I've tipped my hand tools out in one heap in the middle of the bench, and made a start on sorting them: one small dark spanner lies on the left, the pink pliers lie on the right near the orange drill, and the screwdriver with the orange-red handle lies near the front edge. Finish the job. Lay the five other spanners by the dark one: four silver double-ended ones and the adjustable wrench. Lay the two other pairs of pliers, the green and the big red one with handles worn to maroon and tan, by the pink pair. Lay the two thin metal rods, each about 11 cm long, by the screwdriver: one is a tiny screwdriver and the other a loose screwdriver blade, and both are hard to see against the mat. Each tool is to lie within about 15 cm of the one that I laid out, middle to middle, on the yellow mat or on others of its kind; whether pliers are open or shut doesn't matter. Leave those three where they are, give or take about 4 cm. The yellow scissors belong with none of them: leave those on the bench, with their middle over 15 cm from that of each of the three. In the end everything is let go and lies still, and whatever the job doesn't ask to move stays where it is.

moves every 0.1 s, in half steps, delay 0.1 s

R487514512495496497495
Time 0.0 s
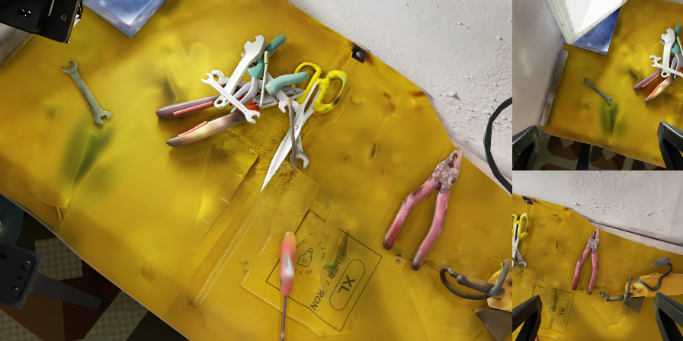C573 R605637286516588545595499468098 L459640332514590541595499470098

R472528527493492496495
R444554545487486497489
R426572554481484499492
R417582561479484500487
R416584563478486502491
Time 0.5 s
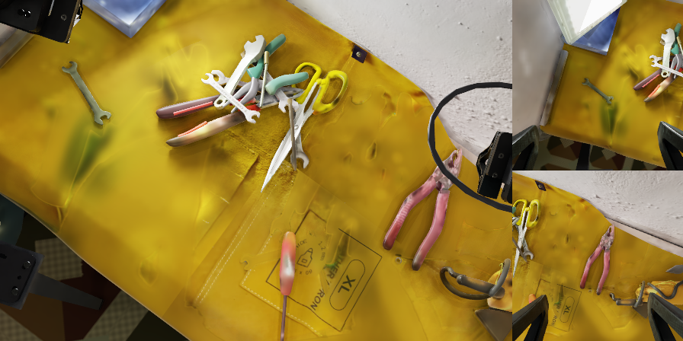C573 R594645293511591540598497480085 L459640332514590541595499470098

R415582561480486502487
R415580559480486502491
R412582558477484500487
R412584556477484500491
R411584554475484501487
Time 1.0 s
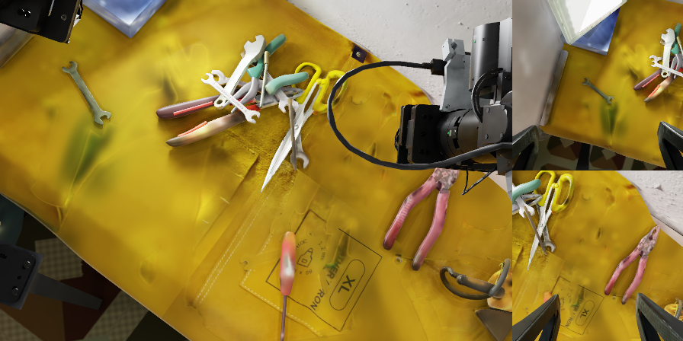C573 R574662305503597525600497496064 L459640332514590541595499470098

R412576556479482500491
R412568556480482502487
R409568555480480502492
R410570550478480502488
R409570546476480503492
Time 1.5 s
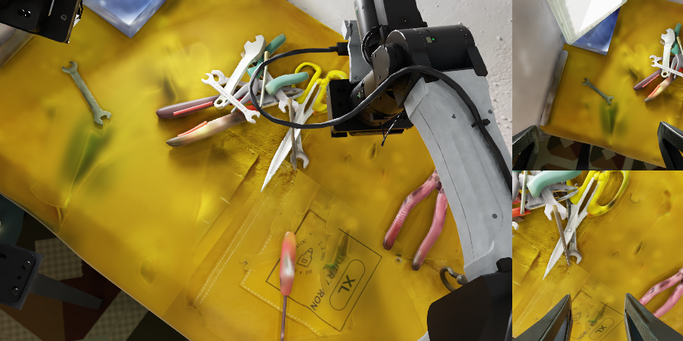C573 R556680317501600510599498511045 L459640332514590541595499470098

R423558538480482502491
R440546529482486501495
R468524505485490500500
R487508491489494499500
R498500480489496499500
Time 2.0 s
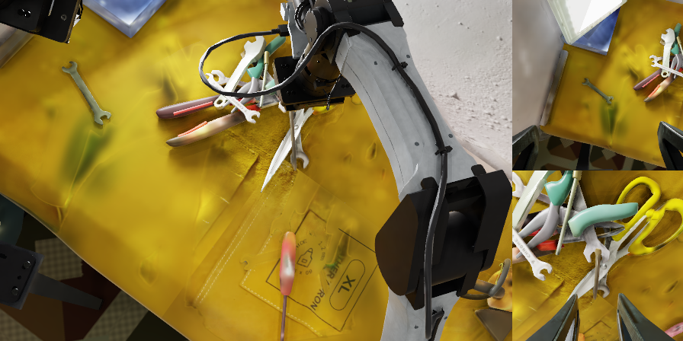C573 R543690328499600503598500520035 L459640332514590541595499470098

R499498482491496498500
R499498482491496498500
R498498484491496498500
R498498486494496500500
R497502490
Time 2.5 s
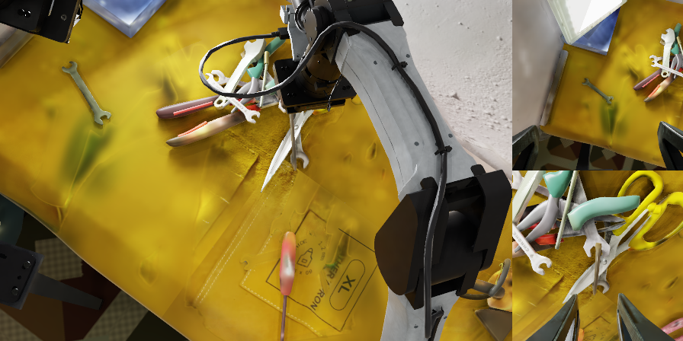C573 R543690327500600501598500521035 L459640332514590541595499470098

R498506492
R499506496
R499506496
R499506498
R500506500
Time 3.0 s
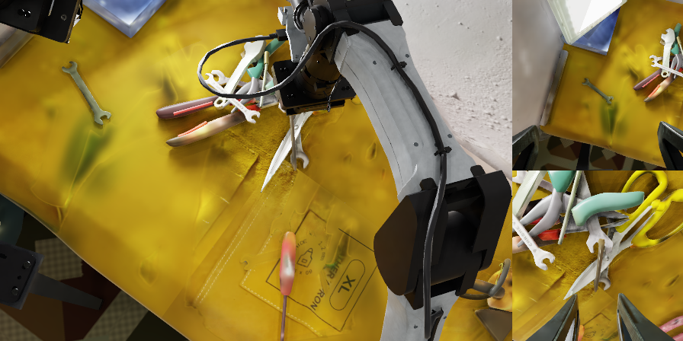C573 R543690326500600500597501522035 L459640332514590541595499470098

R500506500
R502504499
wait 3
R500526508504506501491
R499552519509512502491
R500570516507514502489
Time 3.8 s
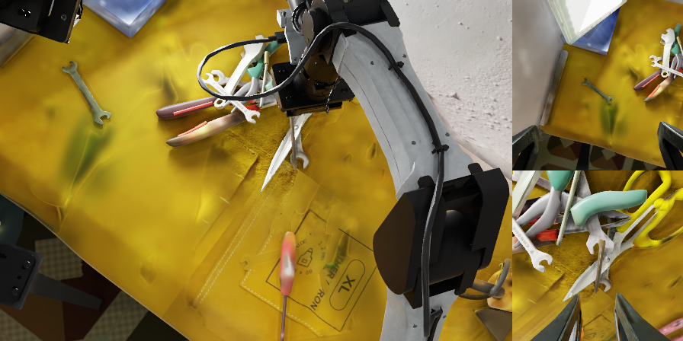C573 R543693325500600498598500522029 L459640332514590541595499470098

R501570518509516502494
R501556518507512502500
R502546514506510500500
R502532514504508501500
R504526507502506501500
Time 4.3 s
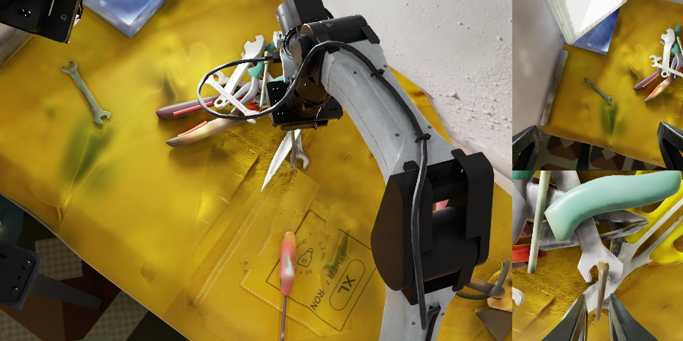C573 R543705324500600498598500517021 L459640332514590541595499470098

R504516507502506501500
R504510505
R504504507
R504500507
R504502507
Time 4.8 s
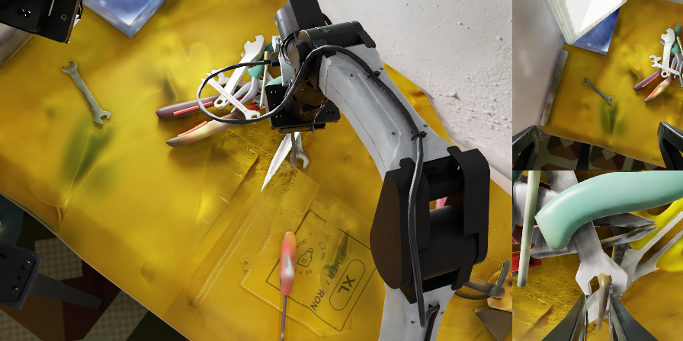C573 R543708325500600498599501517021 L459640332514590541595499470098

R503502503
hold
hold
hold
hold
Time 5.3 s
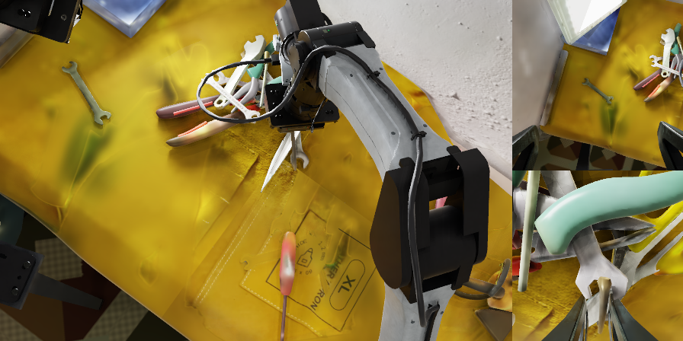C573 R543708325499600499599501515021 L459640332514590541595499470098

R502500499499500498479
R502498499500500500479
R502500499500500500493
R500498500
R500498500500500500495
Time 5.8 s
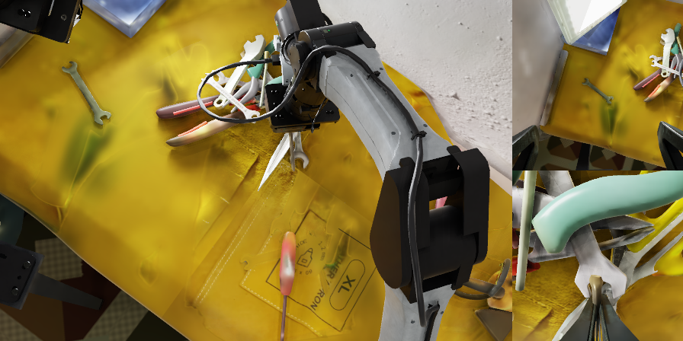C573 R543708325500600499599501515005 L459640332514590541595499470098

R501498502500500500495
R503482495498500499495
R503466489495500497495
R504444486493500498495
R503424489
R502402493
R504386491
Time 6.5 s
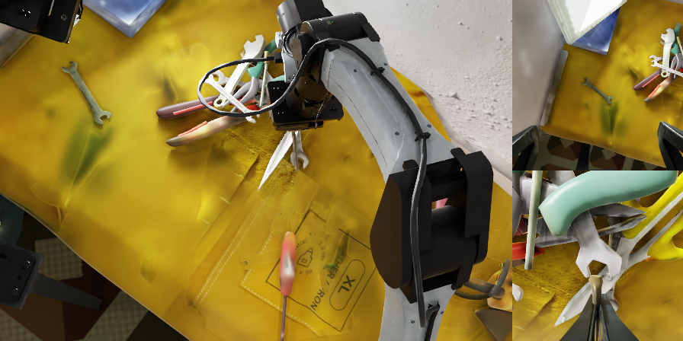C573 R543703324501600495599500515005 L459640332514590541595499470098

R499384502504500501495
R496396509509498502495
R501428502506500500495
R502456493
R503474489
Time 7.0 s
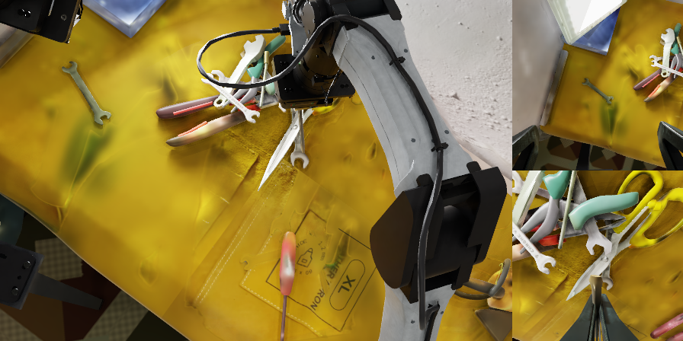C573 R543689327500600499599501515005 L459640332514590541595499470098

R503474495
R501474498
R500474500
R499476502
R499478502507500502495
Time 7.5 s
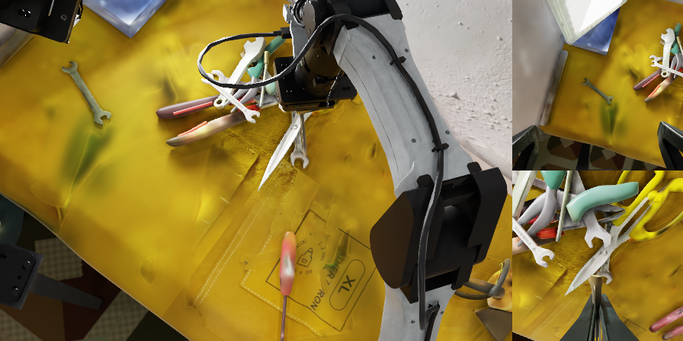C573 R543688325500600496599500515005 L459640332514590541595499470098

R501482502
R500486500
R500494500
hold
R500508500
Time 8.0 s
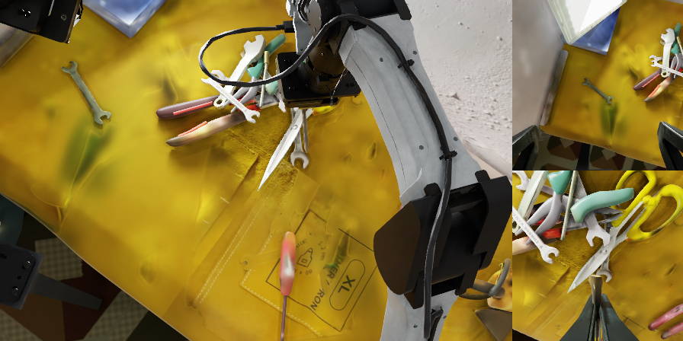C573 R543685325499600500599501515005 L459640332514590541595499470098

R500508500
R500508500
R500506500
R500504500
hold
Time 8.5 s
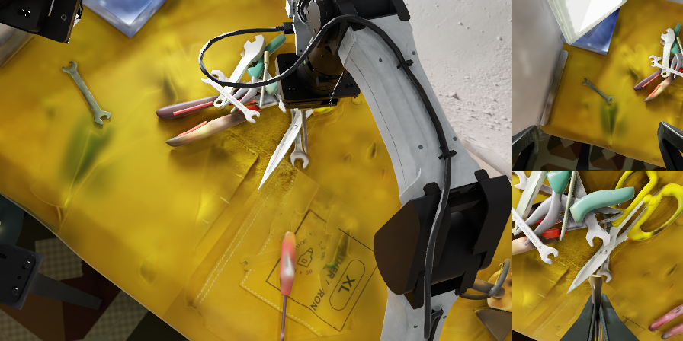C573 R543685325499600499599501515005 L459640332514590541595499470098

hold
R504506478496502501495
R506510457494506502495
R514512417490510501495 L519514503498490499494
R516506396488516503495 L537528506494480500494
R519506382488520503495 L568552506485466498487
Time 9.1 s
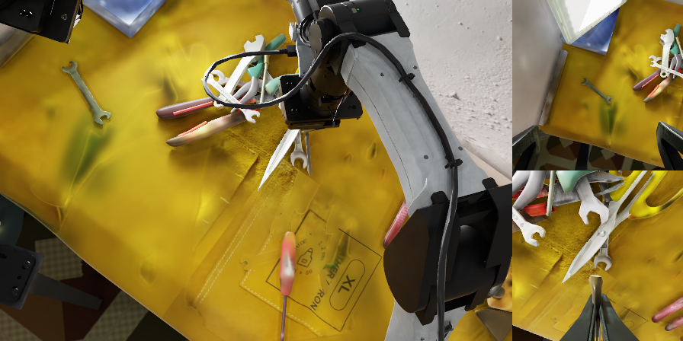C573 R545689315501600493599500512005 L461640332514590541595499470094

R518508381486522502495 L586570509480452495490
R518514381484522502495 L596578508477440494486
R518518381482522503495 L598576508477434492490
R517522385482522503495 L598570508478430489485
R515524392484524502495 L598564508478430489490
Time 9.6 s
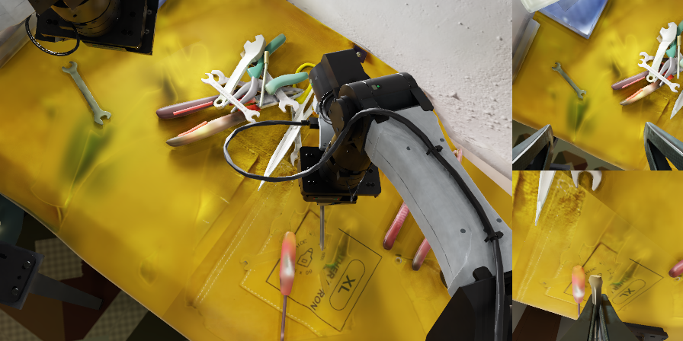C573 R551691291499598482600501501005 L478654331506596528599496490075

R510544424492518502495 L599564503478430489485
R503562453499512502495 L601568498474432491490
R499576482501508502495 L600572493473432493485
R498582499 L597574489471434494490
R495566505501504502495 L592572489472434496486
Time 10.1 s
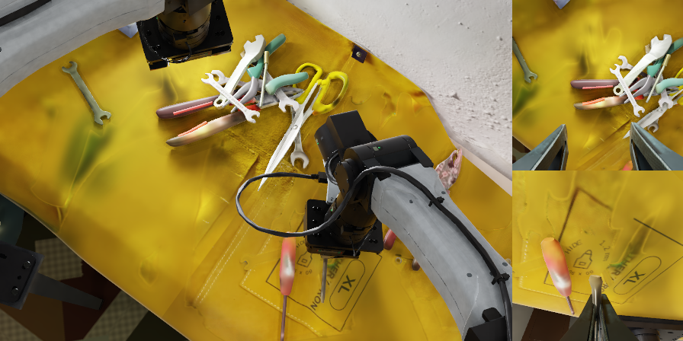C573 R554702274497597476600501492005 L503671334503599514594493532049

R497556503498502501495 L588572488470436498490
R497542497494500500495 L570558491475446501490
R500536492493500498495 L552548492480454502495
R501526489491502498495 L517528487485470504500
R501518489491502498495 L498512486490480507500
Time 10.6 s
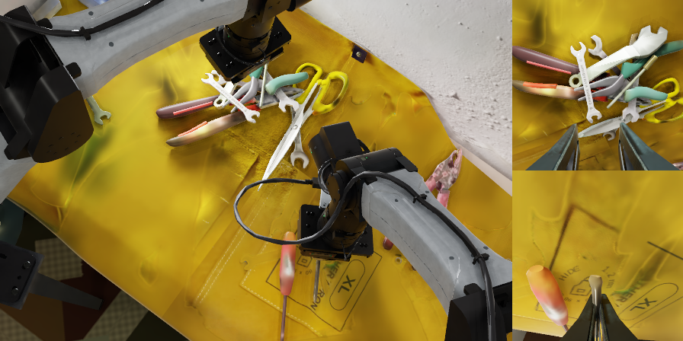C573 R554710274497597477600501491005 L521683335506600504580493560034

R502512491493502498495 L487506485492488508500
R502510491491502498495 L488506487492492508500
R501510489491502498495 L486510487492496508500
R501510489491500498495 L486510487492498508500
R501508489493500498495 L489512489494498508500
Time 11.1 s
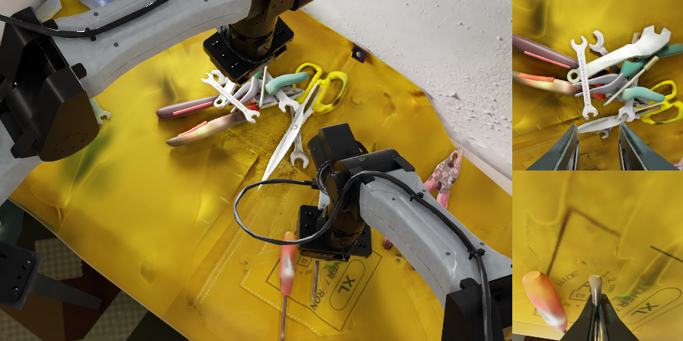C573 R554711274497597476600501491005 L521683335506600502576494565034

R500504494 L492508492496498507500
R500500494 L496504495
R501500496
R501500496
R501500496
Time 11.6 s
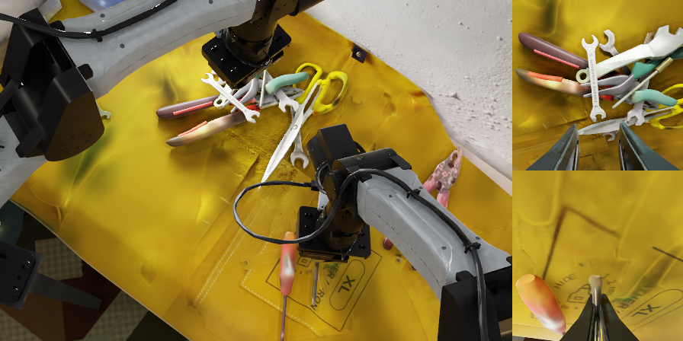C573 R554712274497597475600500490005 L520684333502600499575499566034

R501500496
hold
hold
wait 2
R499500498498500501516 L500518516505498495495
R499500498500500500516 L500538531508496492495
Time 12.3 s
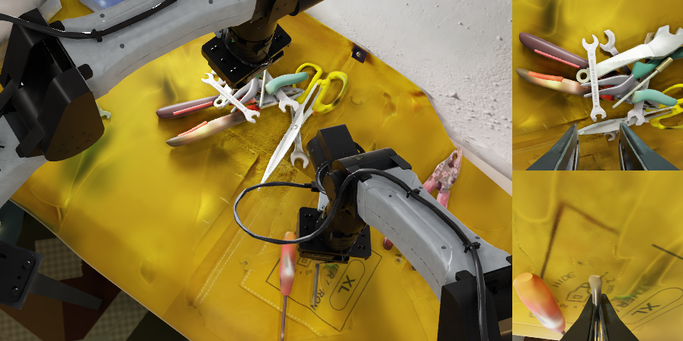C573 R554712273497597474600500490006 L520684333502600499575499566033

R503476489494500500513 L485566542507492494491
R507452479489500497500 L475568551509488493493
R505416480491500498500 L476552548510488491494
R502386491496500499500 L482538538510492491500
R499370502504500501500 L496518524510496491500
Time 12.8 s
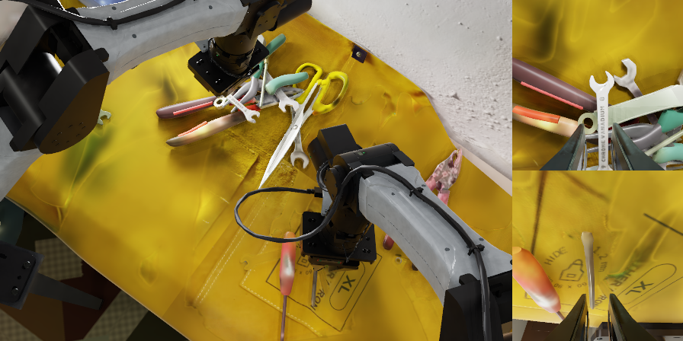C573 R555706270499595468600498490020 L514702337497600496572505570022

R499372504 L502506514508498492500
R499398504505500503500 L501500512507500494500
R498424509507500502500 L496502507505500496500
R499452504507500502500 L495500505
R499470504507500502500 L496500507
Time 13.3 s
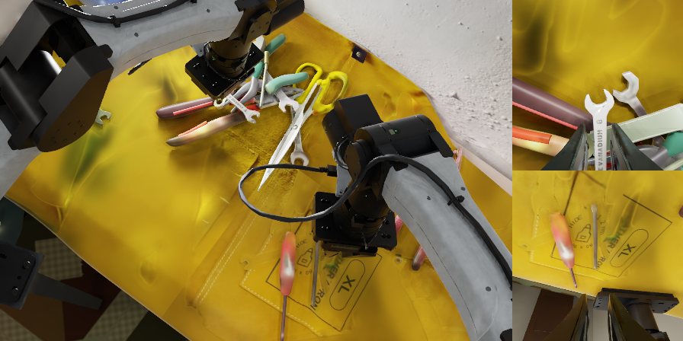C573 R554688273498596471600499490020 L514706338499600497571503570022

R499478504507500502500 L495500505
R498480507507500502500 L496500507
R498482509509500502500 L496500507
R497482511509500504500 L495500505
R497484511509500502500 L495500505
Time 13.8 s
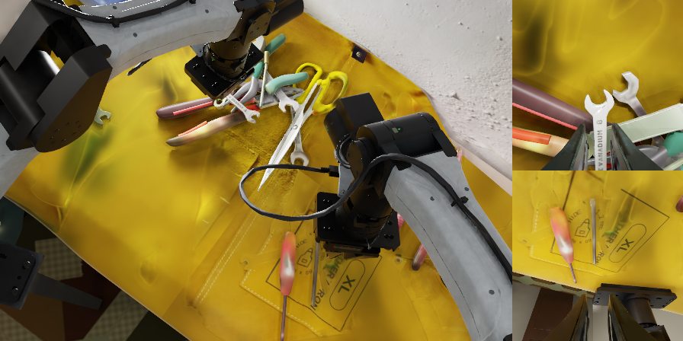C573 R554686272498596471600499490020 L514706338499600498571502570022

R498490509507500502500 L495500505
R499496504 L497498505
L497498503
L498496501
L498496499
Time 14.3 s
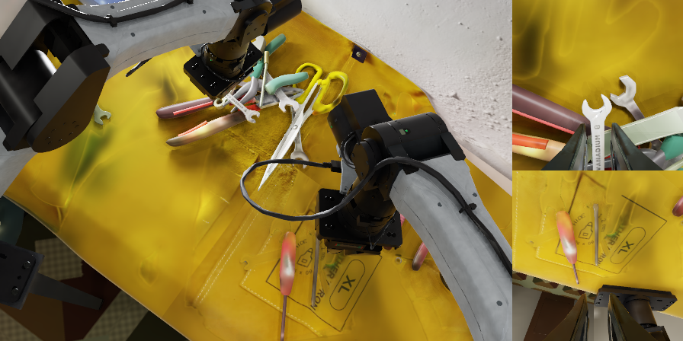C573 R554685273497596474600500490020 L514707339500600499571500570022

L498496499
L498496499
L498496499
L498496499
L498496499
L498496499
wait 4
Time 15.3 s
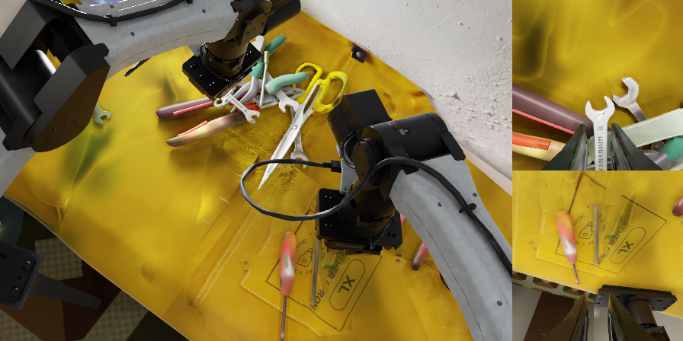C573 R554685273497597474600500490020 L514707339499600499571501570022

L502496501
L502496501499500498478
L502496501499500498478
L502496501501500498491
L504496501501500498491
L504498501501500498491
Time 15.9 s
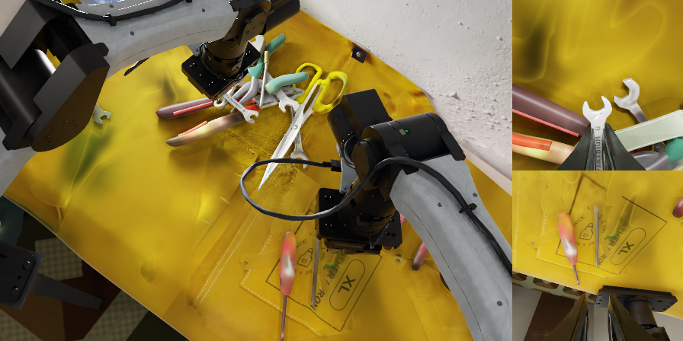C573 R554685273497597474600500490020 L513707339499600499571501570009

L499484496498500501491
L493470491497500503491
L491450490495500505491
L490436488495500505491
L491418490
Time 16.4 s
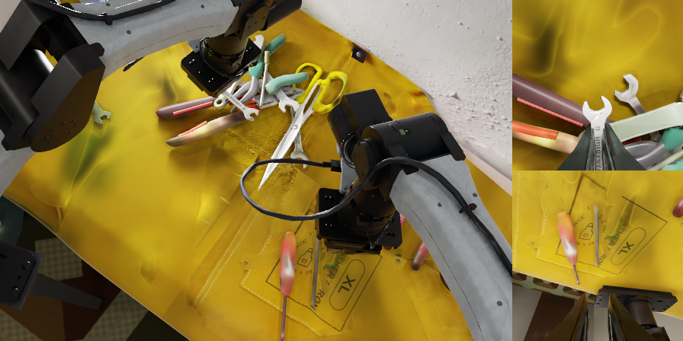C573 R554685273497597474600500490020 L513704338498600498571503570009

L489408489495500505491
L496418495498500501491
L502436499499500498491
L496474495
L496496493495500505491
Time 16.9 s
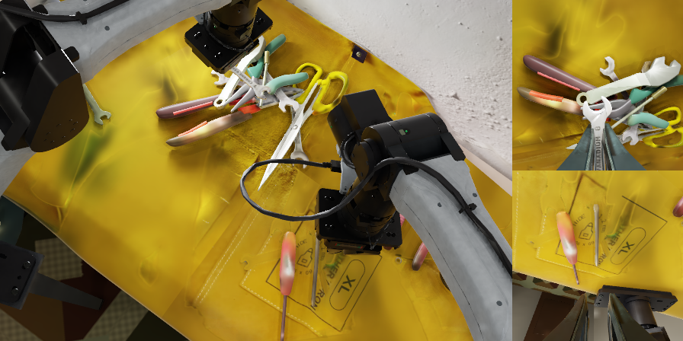C573 R554685273497597474600500490020 L515685340502600501571497570009

L494512493495500505491
L496516495495500505491
L499516498
L501516498
L501516498
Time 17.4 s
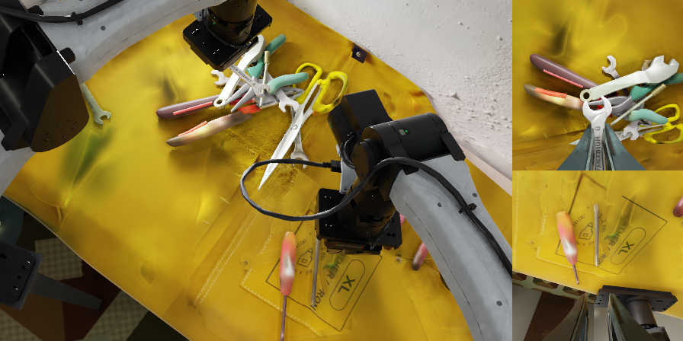C573 R554685273497597474600500490020 L514683339501600500571499570009

L502516499
L502518499
L502514499
L502508499
hold
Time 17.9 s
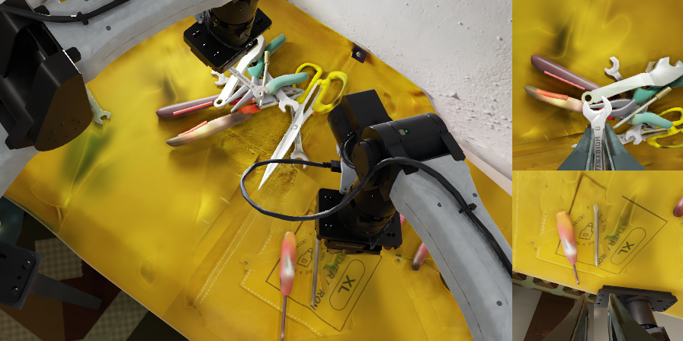C573 R554685273497597474600500490020 L514685339500600499571501570009

hold
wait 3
L481502507507502496491
L460506513513504494491
L412508510514510498491
L385490518522512496491
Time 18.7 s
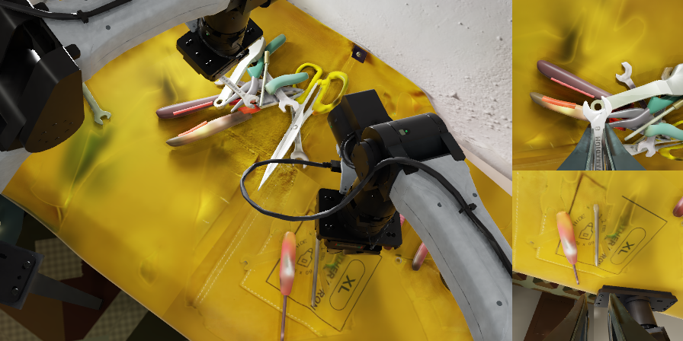C573 R554685273497597474600500490020 L509690337497600497572505569009

R492502531506500498500 L367482521524516495491
R484504563512500499500 L362486520524518497491
R472504608520502496500 L363496516523522500491
R461504640524502497500 L362506512521522502491
R456506652527502494506 L362508512521524502491
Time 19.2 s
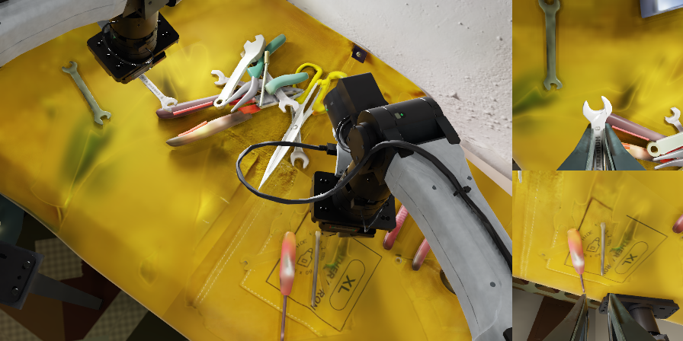C573 R551685282496598479599502490020 L480691336495600503576502565009

R457506651527504494506 L365508515522524504491
R459508649527504492506 L391524520523524502491
R461508648525504493500 L417542521521522502491
R462510646525504493500 L455568517517518501491
R462512644523504492500 L480582516513514501491
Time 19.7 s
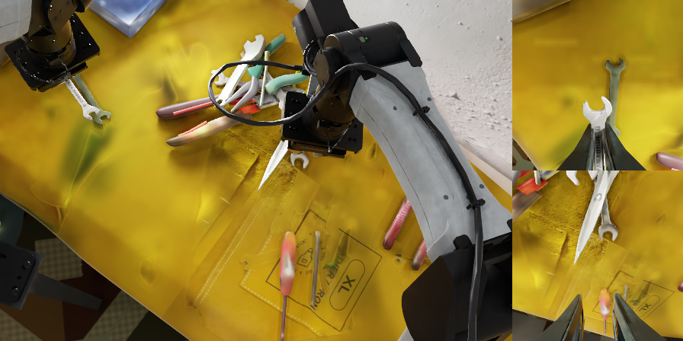C573 R543685311497600495599503488028 L456698335494599509581500559009

R462512639523504492505 L494568514512510499491
R461514636521504492505 L496558514508506500491
R467514613519504493500 L492544508506502500491
R472516593515504496500 L491538505503500503491
R485516550509504493500 L490526501
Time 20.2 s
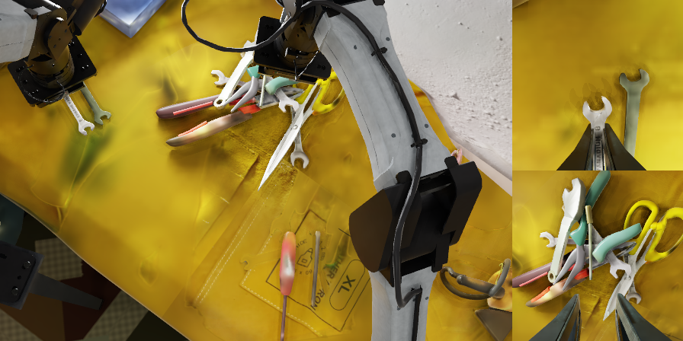C573 R534685339497599512599505486032 L454710335494599510584499554009

R494516523502502493500 L490516501
R499518504498502492500 L490508501
R498516507 L490506501
R498518509 L489506499
R496520509 L491504498
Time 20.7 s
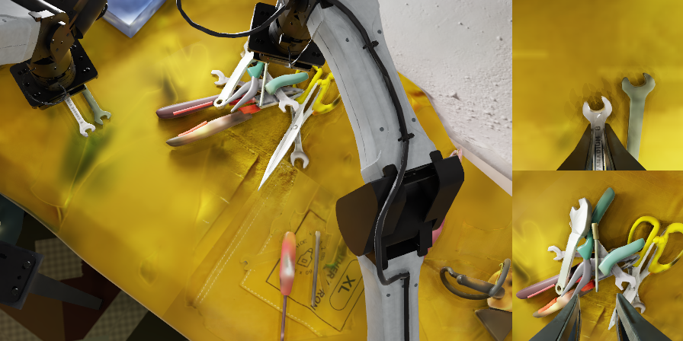C573 R533684342498599514599504485032 L454712335494599510584500554009

R496518507 L494502500
R498510507 L497498503
R499502504 L499496502
R502496506
R501494504
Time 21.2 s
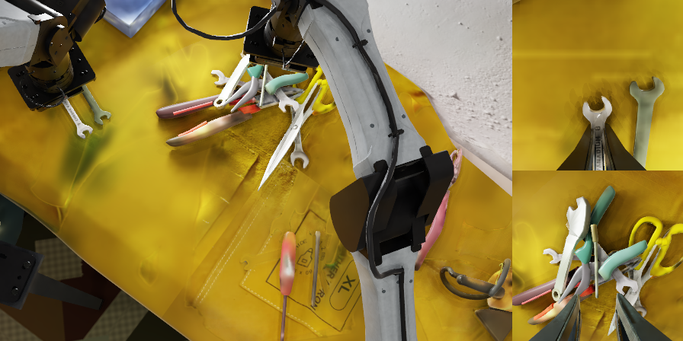C573 R533687343501599513599501485032 L453713335492599511584501555009

R501496502
R501496502
hold
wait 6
R493512496501498504495 L500500500500500500516
R485526492504498507495 L500500500500500500516
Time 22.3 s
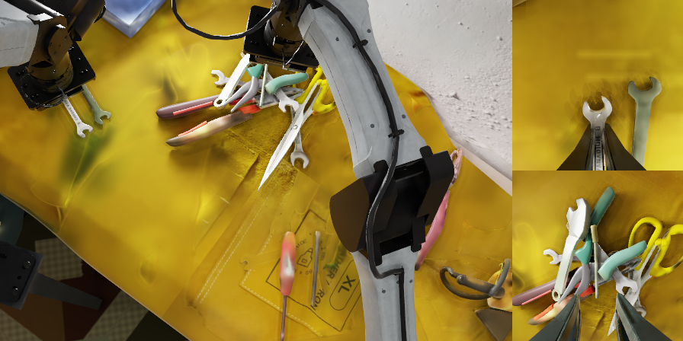C573 R533687343501599514599501485031 L453712336492599512584500555010

R484548467496498507485 L494480487494500502513
R478548452494498510487 L489460476489500505500
R477538463498498507492 L490424478489500505500
R480534474498498507500 L494396487492500502500
R483524492499500504500 L499384496496500501500
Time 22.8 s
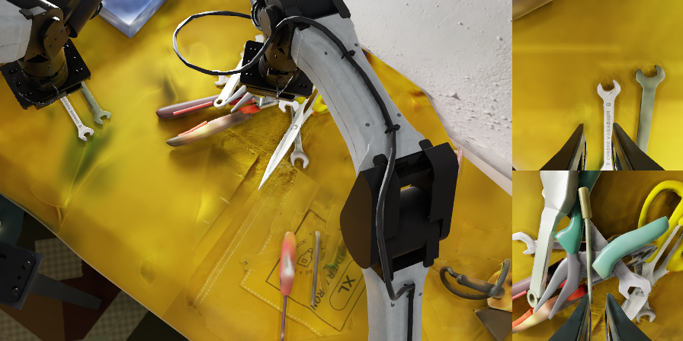C573 R533700335501600505599500485015 L452706333491599509584503555023

R490518494 L498384494496500501500
R494518493497500503500 L499410498498500501500
R495524489 L503432503499500498500
R494520487494500500500 L500464500
R496520487494500500500 L500482500
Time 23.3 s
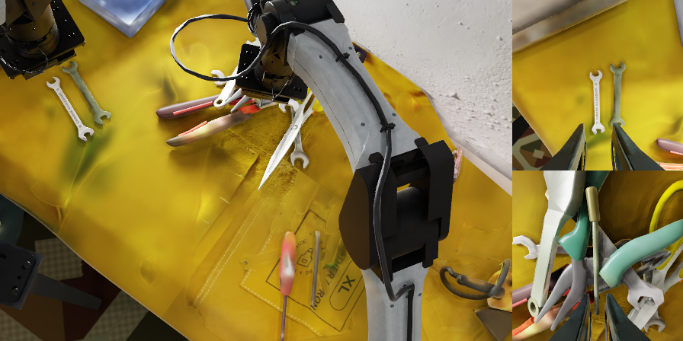C573 R532703336500600507599501485015 L453686336493599512584500554023

R498520484492500500500 L500492500
R498520484492498500500 L503494503
R496520485492498500500 L506494507
R496520485492498500500 L506494507
R498520484494500500500 L506494507
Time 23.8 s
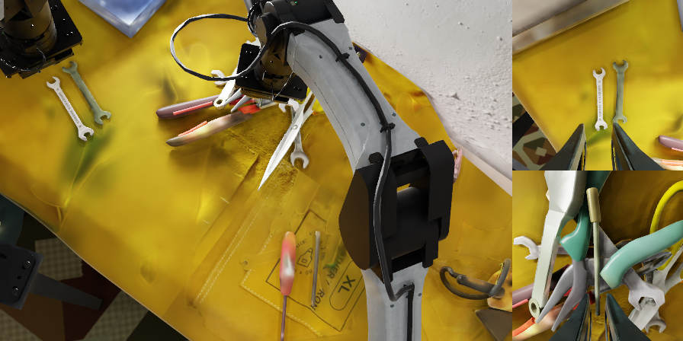C573 R532703336499600507599502485015 L452685335492599511584501554023

R498518486494500500500 L504498505
R498512492
R496502501
hold
R499496502
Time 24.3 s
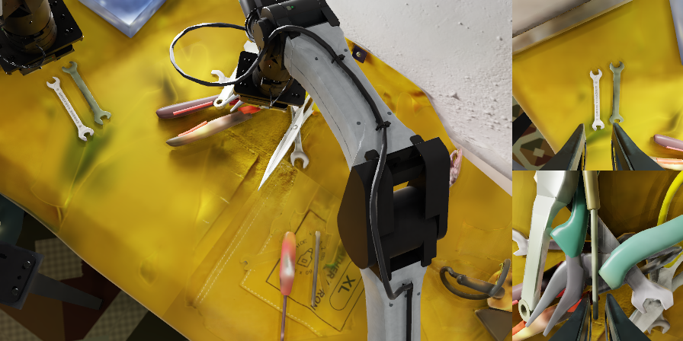C573 R532706334500600504599501485015 L453684336493599512584500555023

R499496502
R499496502
R499496502
R499496502
R499496502
R499496502
R499496502
R499496502
R499496502502498499485
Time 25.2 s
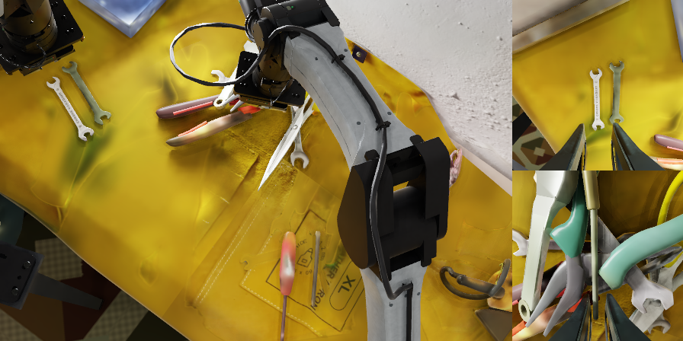C573 R531706334500600504599501485015 L453685336493599511584500555023

R499496502502500499485
hold
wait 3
R505484495498500499498
R507470490495500497498
R508452483493500496498
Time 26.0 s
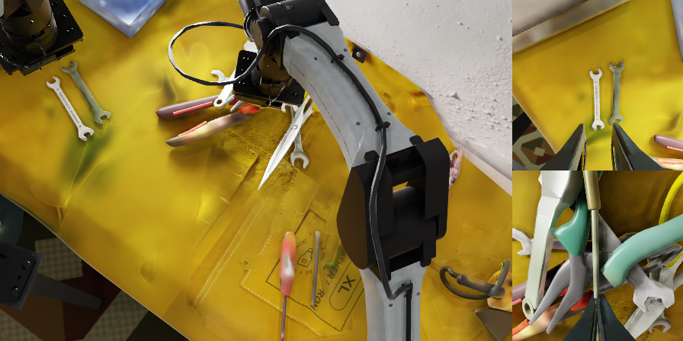C573 R531704334499600504599501485003 L453685336493599511584500555023

R511446478491500496498
R511432474491500496498
R511422472490500494498
R506426484495500497498
R502440493498500499498
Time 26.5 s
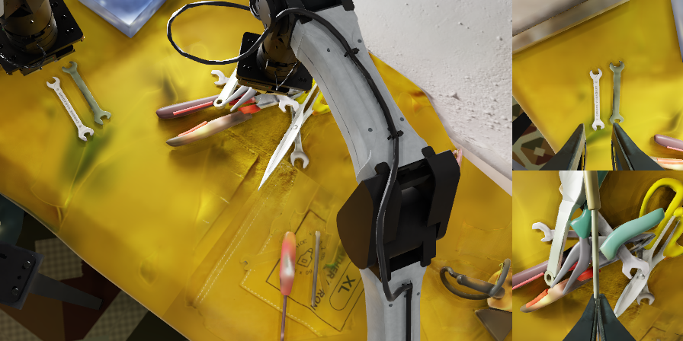C573 R531692334499600505599502485003 L453685336493599511584500555023

R505480488493500498498
R508510483488500495498
R509522481486500496498
R508520485490500494498
R506516490493500496498
